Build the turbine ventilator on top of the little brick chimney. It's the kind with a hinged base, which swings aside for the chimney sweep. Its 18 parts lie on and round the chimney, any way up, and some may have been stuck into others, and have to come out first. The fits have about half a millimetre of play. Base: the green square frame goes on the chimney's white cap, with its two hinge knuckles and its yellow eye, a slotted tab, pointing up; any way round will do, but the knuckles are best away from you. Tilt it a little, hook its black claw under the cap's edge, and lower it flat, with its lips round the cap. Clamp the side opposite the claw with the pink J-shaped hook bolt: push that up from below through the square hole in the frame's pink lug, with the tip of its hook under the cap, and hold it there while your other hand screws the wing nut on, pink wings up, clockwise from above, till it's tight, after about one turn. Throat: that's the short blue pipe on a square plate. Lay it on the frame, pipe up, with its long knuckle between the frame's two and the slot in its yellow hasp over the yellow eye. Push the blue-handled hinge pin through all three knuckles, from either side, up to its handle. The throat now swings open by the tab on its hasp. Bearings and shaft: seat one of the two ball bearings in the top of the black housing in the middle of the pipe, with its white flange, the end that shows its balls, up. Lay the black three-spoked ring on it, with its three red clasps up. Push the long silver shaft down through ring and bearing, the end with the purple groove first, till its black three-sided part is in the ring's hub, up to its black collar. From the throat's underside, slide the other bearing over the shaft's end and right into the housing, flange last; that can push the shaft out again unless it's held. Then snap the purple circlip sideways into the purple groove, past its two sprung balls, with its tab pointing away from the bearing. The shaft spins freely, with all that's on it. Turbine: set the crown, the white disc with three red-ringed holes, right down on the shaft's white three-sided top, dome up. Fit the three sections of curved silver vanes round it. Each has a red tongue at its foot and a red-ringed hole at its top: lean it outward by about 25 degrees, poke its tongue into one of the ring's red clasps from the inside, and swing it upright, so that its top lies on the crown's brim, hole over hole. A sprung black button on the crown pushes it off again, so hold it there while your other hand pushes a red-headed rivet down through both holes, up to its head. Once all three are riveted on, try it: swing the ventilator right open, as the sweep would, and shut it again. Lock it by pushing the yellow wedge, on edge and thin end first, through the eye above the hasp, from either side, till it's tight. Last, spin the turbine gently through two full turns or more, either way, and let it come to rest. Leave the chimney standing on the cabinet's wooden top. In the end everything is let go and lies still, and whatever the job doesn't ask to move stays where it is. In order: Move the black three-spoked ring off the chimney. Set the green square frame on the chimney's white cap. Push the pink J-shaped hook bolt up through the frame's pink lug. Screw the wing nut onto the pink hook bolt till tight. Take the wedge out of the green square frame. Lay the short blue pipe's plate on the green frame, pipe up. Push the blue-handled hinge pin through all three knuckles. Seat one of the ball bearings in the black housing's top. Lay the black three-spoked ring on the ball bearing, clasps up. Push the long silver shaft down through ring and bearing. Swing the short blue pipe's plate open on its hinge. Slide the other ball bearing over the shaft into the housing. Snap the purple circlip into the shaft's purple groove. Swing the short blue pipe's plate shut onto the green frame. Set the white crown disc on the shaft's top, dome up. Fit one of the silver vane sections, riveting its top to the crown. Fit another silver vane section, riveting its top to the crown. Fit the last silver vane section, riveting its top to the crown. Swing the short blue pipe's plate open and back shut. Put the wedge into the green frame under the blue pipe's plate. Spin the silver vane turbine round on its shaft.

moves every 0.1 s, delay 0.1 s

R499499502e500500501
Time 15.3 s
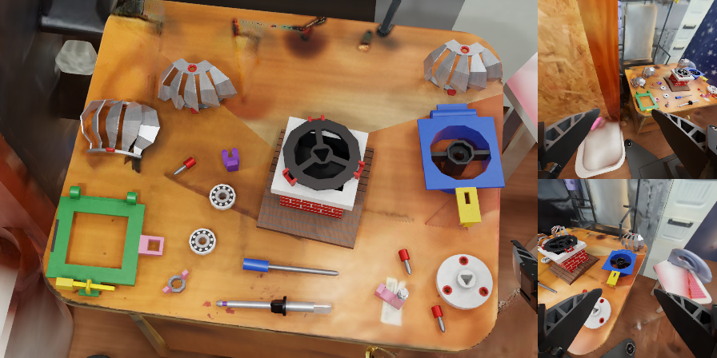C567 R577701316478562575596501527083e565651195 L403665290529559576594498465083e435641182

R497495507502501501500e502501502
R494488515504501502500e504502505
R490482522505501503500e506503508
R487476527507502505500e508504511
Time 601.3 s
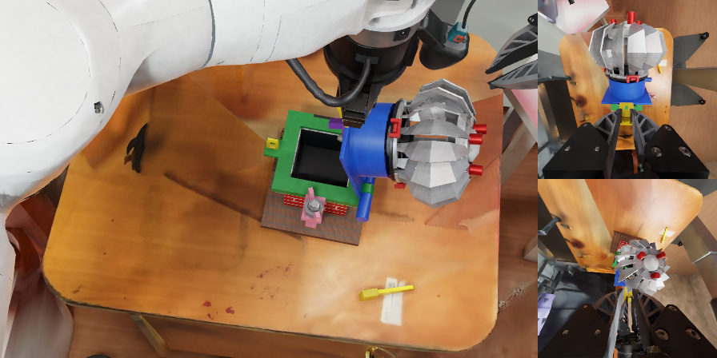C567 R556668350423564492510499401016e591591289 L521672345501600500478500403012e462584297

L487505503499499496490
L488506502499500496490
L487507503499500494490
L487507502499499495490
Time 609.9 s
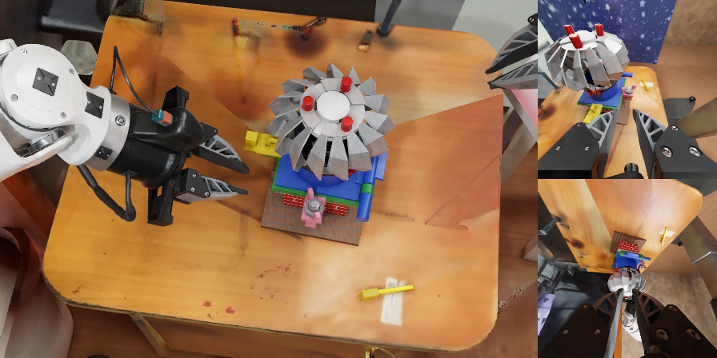C567 R556668350423564492510499401016e591591289 L493694331576565494490502401022e409608278

L506503485499498498500
L506504483499499498500
L506503484499499497500
L505504484499498497500
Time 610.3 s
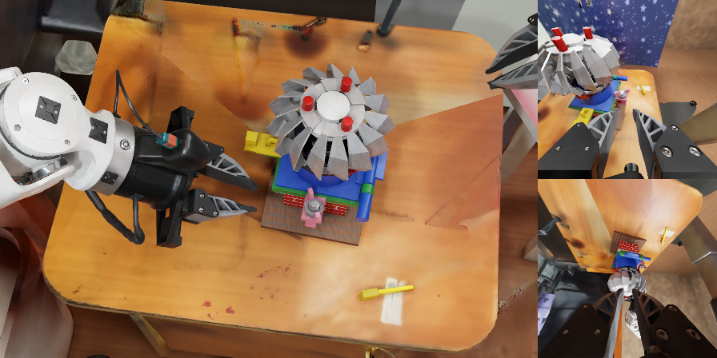C567 R556668350423564492510499401016e591591289 L496695325578562496493502400022e406609275

L506504484499498498500
L507503483499499498500
L505503486499500498500
L504505487499499498500
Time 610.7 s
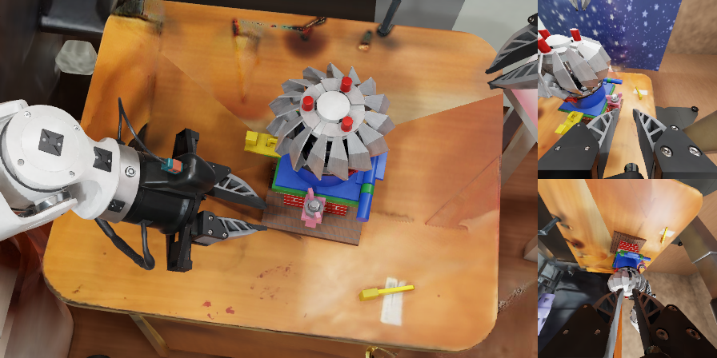C567 R556668350423564492510499401016e591591289 L498695321580560498496502400022e404610273

L506506488500498497500
L508507486499499497500
L508508486499499498500e501502500
L509507487500499497500
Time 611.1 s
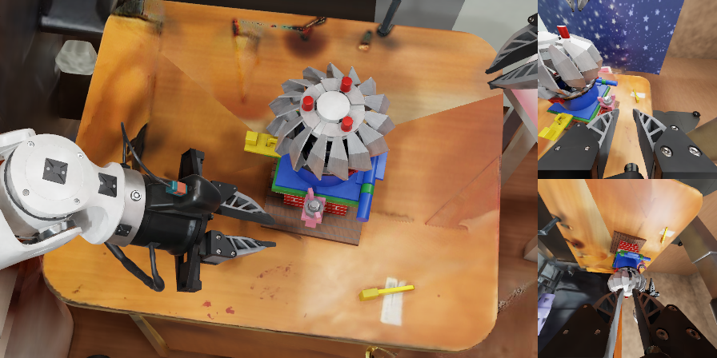C567 R556668350423564492510499401016e591591289 L501697317582557501499502400022e403612272

L509506486499499497500
L508507486499498498500
L507506488
L506507490499500498500
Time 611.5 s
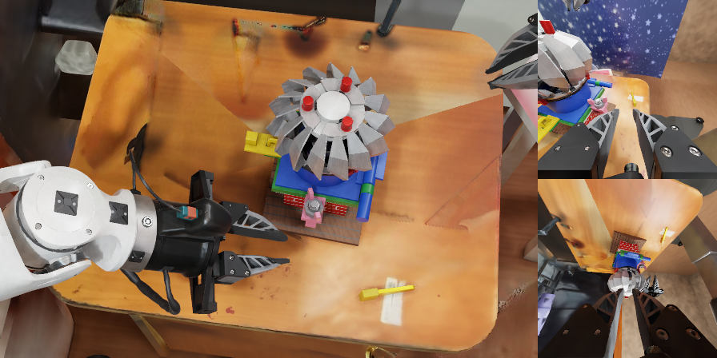C567 R556668350423564492510499401016e591591289 L504699313584554503503502400022e404614271

L508509492500499497500
L509512491499498497500
L508512490499499497500
L508511491499499498500
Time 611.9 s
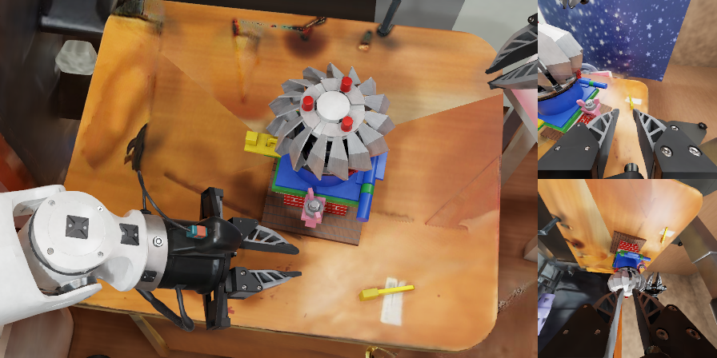C567 R556668350423564492510499401016e591591289 L508703310587549505505501400022e405617271

L508511492500498498500
L509511491500498497500
L506510492
L506510494499500499500
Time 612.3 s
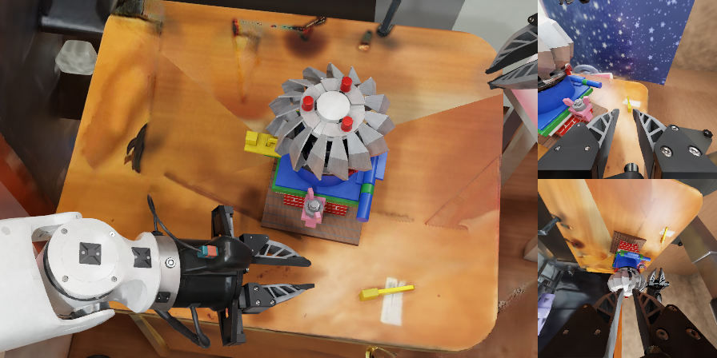C567 R556668350423564492510499401016e591591289 L512707307588546508509501400022e407621270

L507511497500499498500
L508513496500498498500
L507514496499498498500
L508513496499499498500
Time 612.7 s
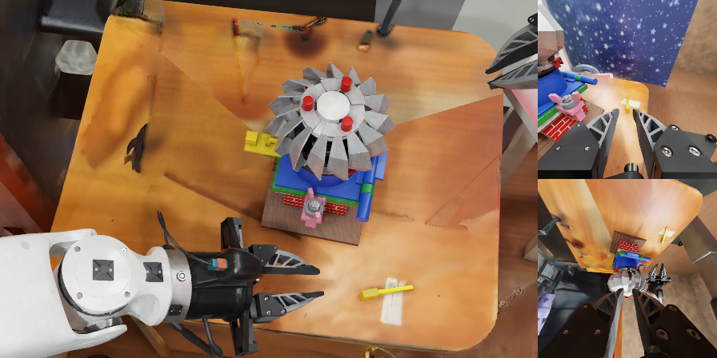C567 R556668350423564492510499401016e591591289 L515711306589544510511500401022e411625270

L508513498500499498500
L508512498500499497500
L505510498
L504509500500499499500
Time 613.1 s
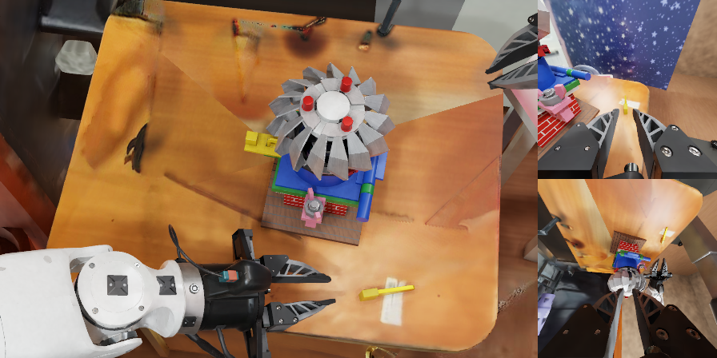C567 R556668350423564492510499401016e591591289 L518715305590541511513500401022e414629270

L505509501500498499500
L505509499
L504508500500499498500
L504507501
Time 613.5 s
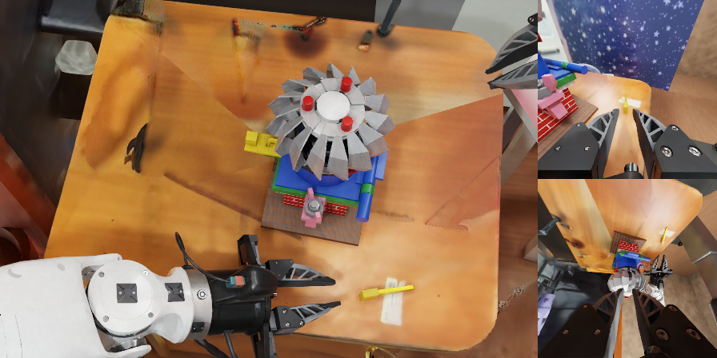C567 R556668350423564492510499401016e591591289 L520719306591539514515500401022e417632270

L503508499
L503506500
L503505499499500499500
L502505499
